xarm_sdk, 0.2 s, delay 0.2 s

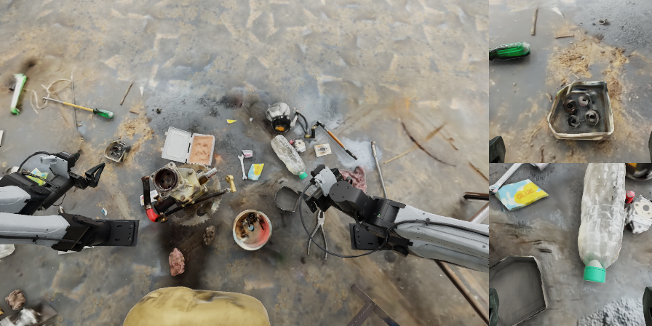R 165 -220 140, 49 45 -75, 70 -72 2, 98. L 235 550 114, 81 -29 -51, -34 -94 -1, 98. Camera 60 6 850, 24 0 -97, 2 -100 1
right.set_servo_cartesian([165.2, -220.0, 139.9, 178.3, -41.3, 45.3])
right.set_gripper_position(846)
left.set_servo_cartesian([234.5, 549.7, 114.3, -178.6, -59.3, -21.0])
left.set_gripper_position(850)

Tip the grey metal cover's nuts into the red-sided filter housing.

right.set_servo_cartesian([165.0, -220.3, 139.7, 178.3, -41.2, 45.3])
left.set_servo_cartesian([247.4, 533.7, 74.1, -180.6, -62.6, -20.9])
